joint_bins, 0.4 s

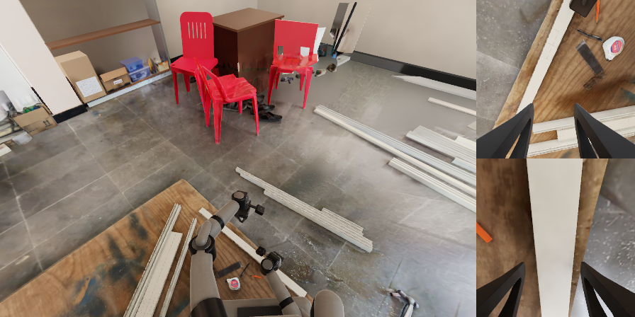R joints 17 4 -26 -105 -97 66 -89, 367 -91 34, 0 2 -100, 76 -66 -1, 59. L joints -72 10 -70 -55 -5 18 -83, 536 68 296, -15 2 -99, -95 27 15, 42. Camera -48 72 1340, 70 1 -71, -1 -100 -3

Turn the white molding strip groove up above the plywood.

126 129 128 136 144 129 144 170 128 128 128 128 128 128 128 123
